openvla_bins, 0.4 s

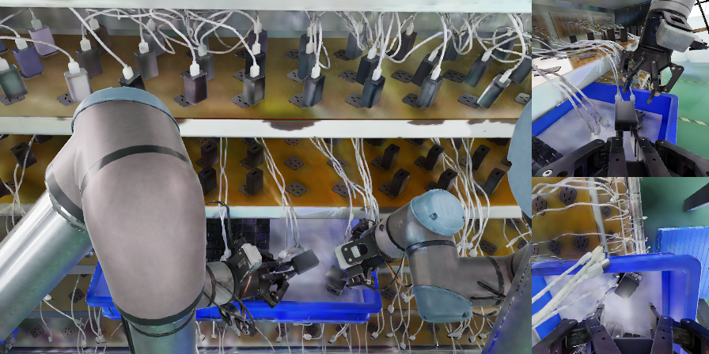R 176 190 889, -32 44 84, -15 85 -50, 64. L 46 198 855, 73 4 68, 45 73 -52, 15. Camera 661, 1 -71 -70

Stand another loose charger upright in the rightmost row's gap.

128 128 128 128 127 128 186 128 125 135 168 109 168 0
